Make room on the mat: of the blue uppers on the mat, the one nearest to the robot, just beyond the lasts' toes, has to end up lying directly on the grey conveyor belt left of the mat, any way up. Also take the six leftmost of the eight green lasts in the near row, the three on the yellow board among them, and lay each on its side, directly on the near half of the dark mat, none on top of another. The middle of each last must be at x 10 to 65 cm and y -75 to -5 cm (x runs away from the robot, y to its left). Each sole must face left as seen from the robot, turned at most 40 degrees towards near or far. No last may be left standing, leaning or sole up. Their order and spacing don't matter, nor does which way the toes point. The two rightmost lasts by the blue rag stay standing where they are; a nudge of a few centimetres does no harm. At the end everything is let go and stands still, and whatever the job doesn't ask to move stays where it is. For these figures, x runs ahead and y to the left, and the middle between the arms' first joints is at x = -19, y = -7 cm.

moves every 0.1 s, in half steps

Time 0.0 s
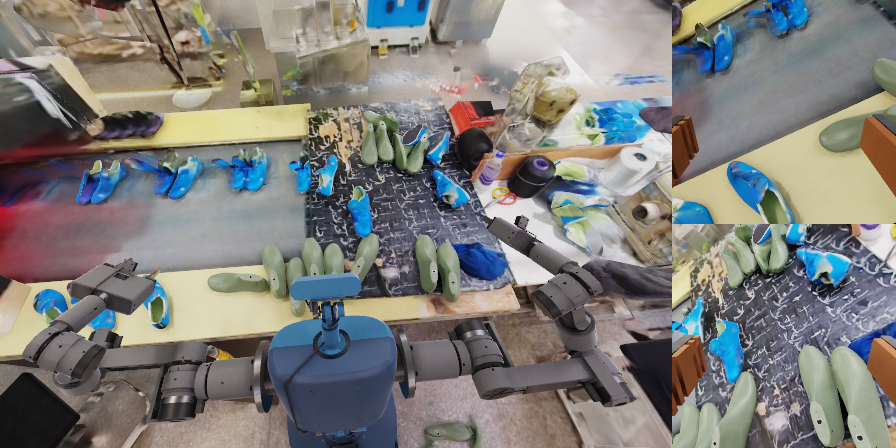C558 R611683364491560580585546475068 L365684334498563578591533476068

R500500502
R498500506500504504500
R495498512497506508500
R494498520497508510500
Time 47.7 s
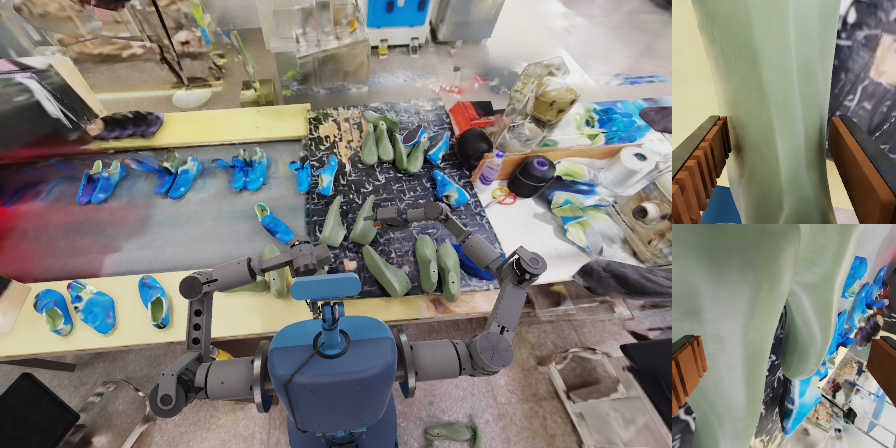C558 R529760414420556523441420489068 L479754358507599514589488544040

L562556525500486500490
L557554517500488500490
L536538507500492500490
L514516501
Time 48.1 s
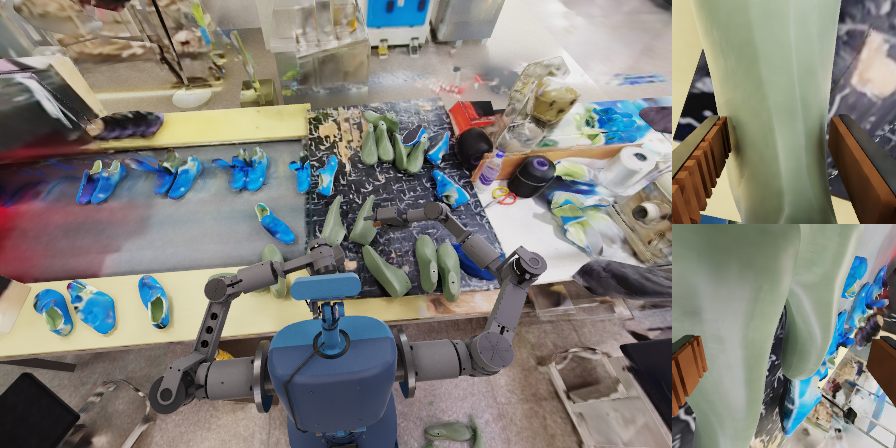C558 R529760414420556523441420489068 L488763361506599514586488550040

hold
hold
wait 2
L502510500
L500522500500502502490
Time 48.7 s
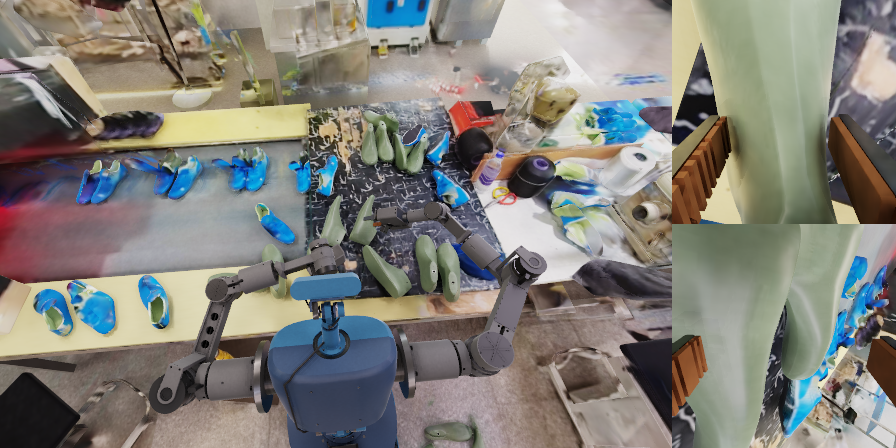C558 R529760414420556523441420489068 L488765361506599515585488551040

L500526498
L500524498
L500514500500500500528
L500504500500500500528
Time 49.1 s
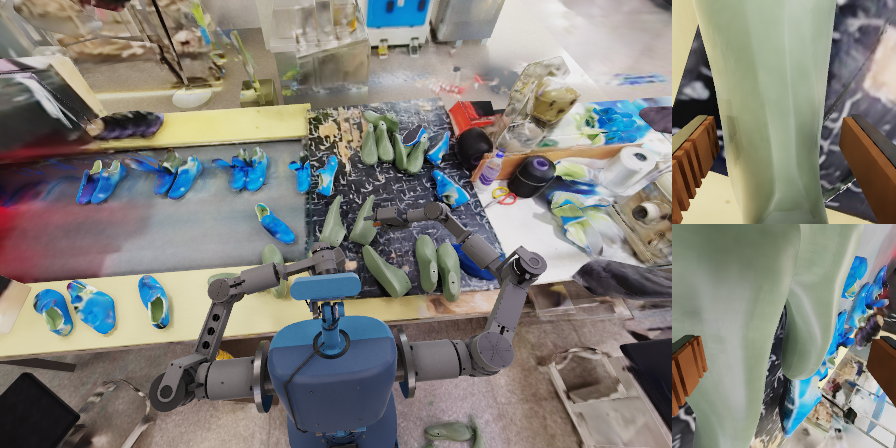C558 R529760414420556523441420489068 L489768361505599515586488550059

L500500500500500500518
hold
hold
hold
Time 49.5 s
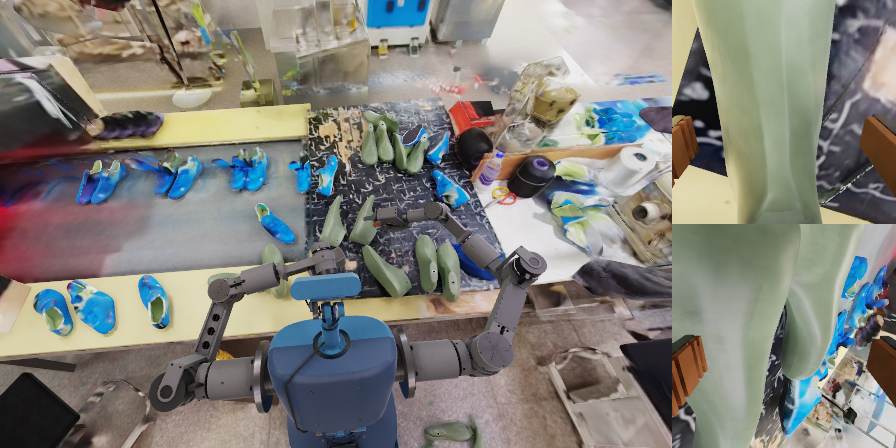C558 R529760414420556523441420489068 L489768361505599515586488550068

L500490498
L500478496
L498460498
L500446500
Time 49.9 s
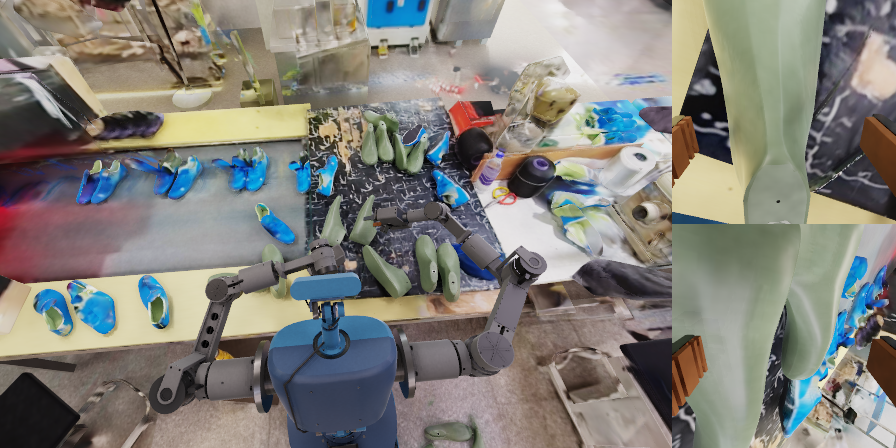C558 R529760414420556523441420489068 L488762361505599515586488550068

L462442503490512495500
L421444504483526491500
L447466508491514493500
L488492503
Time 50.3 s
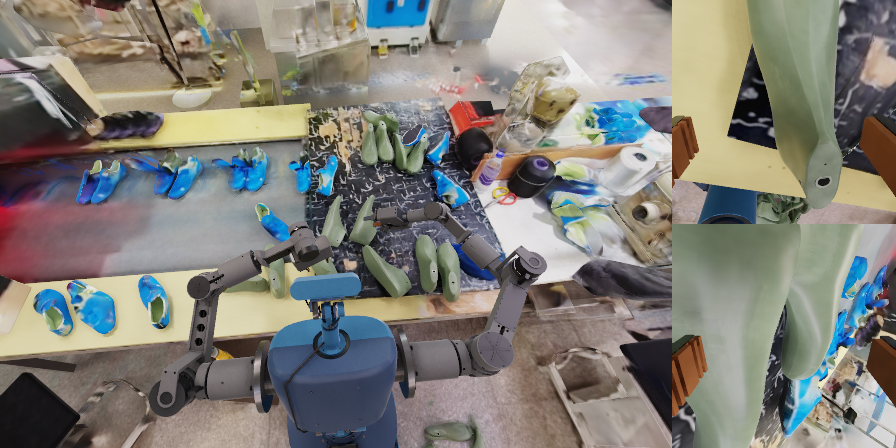C558 R529760414420556523441420489068 L478753362510599507590488541068

hold
hold
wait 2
L494498503
L475498510500502498500
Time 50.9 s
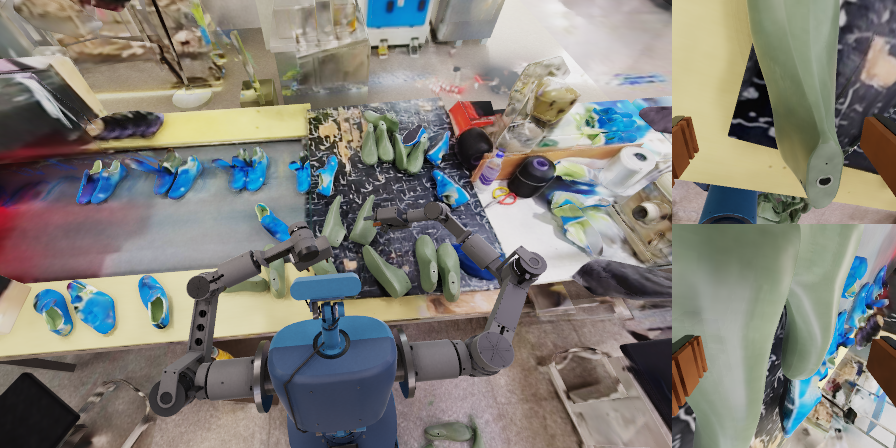C558 R529760414420556523441420489068 L477753362511599507591487540068

L451498516502504498500
L430498520504504498500
L414500521504506496500
L402502516504506496500
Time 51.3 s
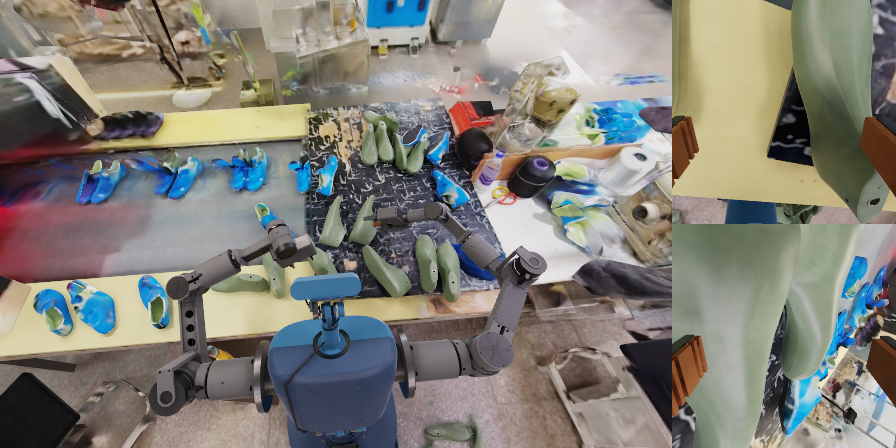C558 R529760414420556523441420489068 L461753366513599509592485536068

L399506510504504498500
L400510502506506499500
L404514494506506497500
L415514489504504498500
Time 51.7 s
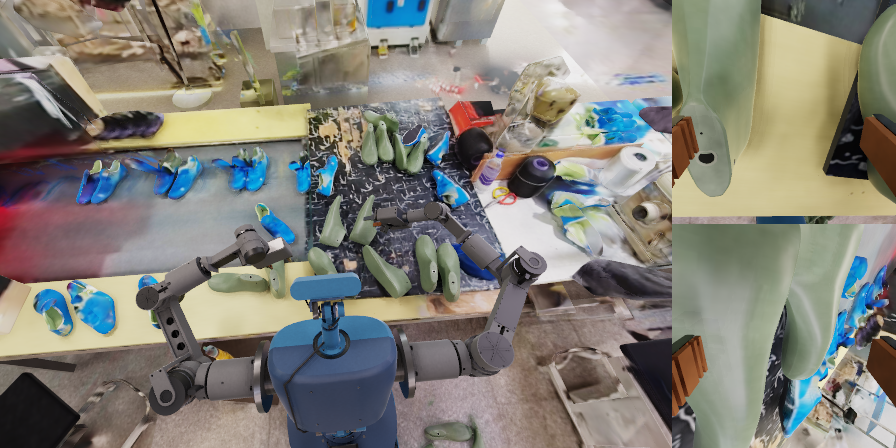C558 R529760414420556523441420489068 L441755365515598512594482530068

L431512486504504498500
L449510488
L471508492
L490502497
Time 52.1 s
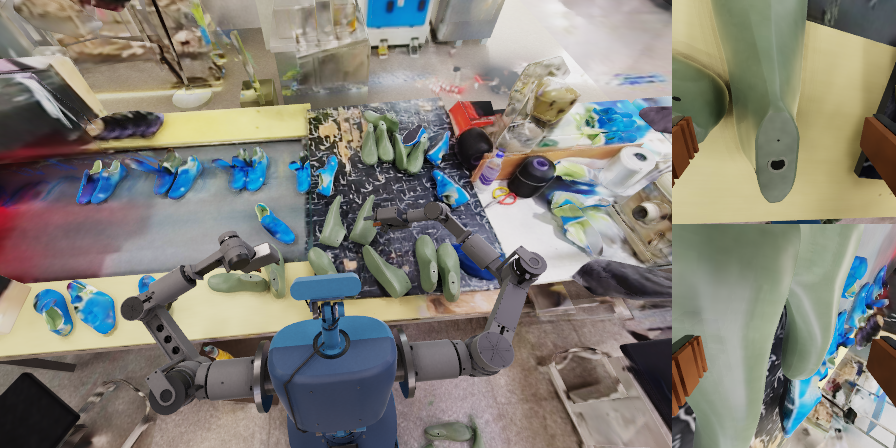C558 R529760414420556523441420489068 L432757363516598513594481529068

hold
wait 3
R489496491500496498500
R459492466499488494500
R423488435495478486500
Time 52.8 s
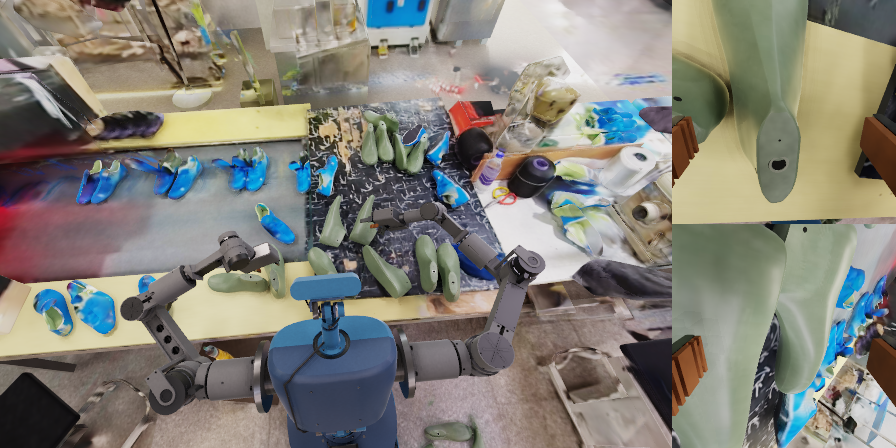C558 R523759410421559518439422487068 L432757363516598513594481529068

R401484406496470478500
R393484383498466470500
R402490369501464460500
R419496367508466454500
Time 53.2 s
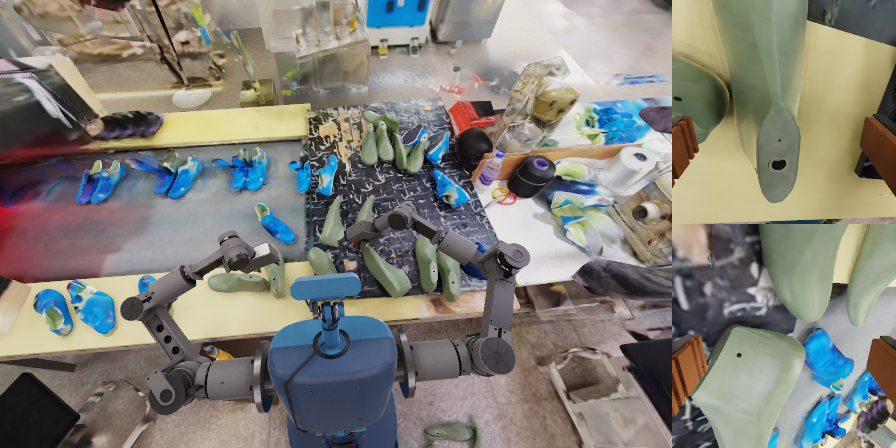C558 R502757384437578499426439472068 L432757363516598513594481529068

R436500376516472451500
R457500390526478448500
R471498409532484450500
R482496428536490459500
